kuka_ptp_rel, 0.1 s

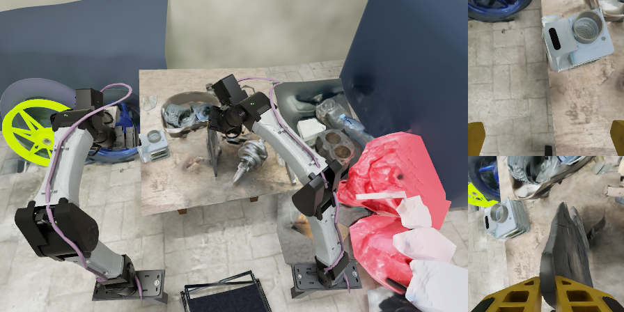R joints 38 123 135 -63 -3 44, 418 30 263, 45 42 -78, 4 -89 -46, 8. L joints 5 93 94 -64 0 0, 384 344 234, 45 4 -89, 8 -100 0, 91. Camera -130 0 903, 56 -3 -83, -4 -100 1

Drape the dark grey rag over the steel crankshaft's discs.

R: GRIP(0.0)
L: GRIP(91.3)
